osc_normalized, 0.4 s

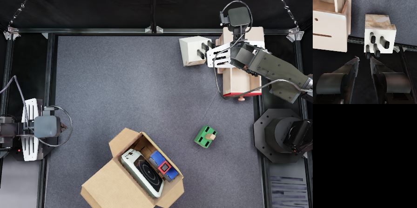R 256 -205 227, 48 6 -88, -18 98 -3, 18. L 17 267 228, 4 -45 -89, 99 10 -1, 0. Camera -3 -1 857, 14 0 -99, 0 -100 0

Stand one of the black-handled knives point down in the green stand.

[0.046, 0.017, -0.064, 0.006, 0.003, 0.007, 0.37, 0.000, 0.000, 0.000, 0.000, 0.000, 0.000, 1.00]
